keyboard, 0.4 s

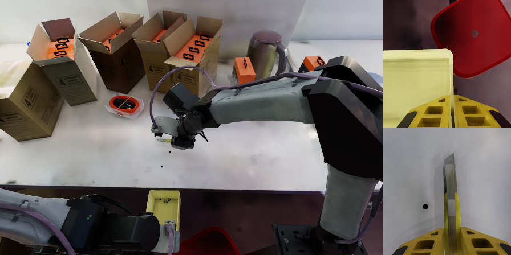R -59 501 344, -40 89 24, 12 -21 97, 13. L -98 563 66, 43 90 4, -2 5 -100, 2. Camera 546, -2 78 62, 100 2 0

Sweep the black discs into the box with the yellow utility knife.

R> a6 w11 x13 L> w1 x2
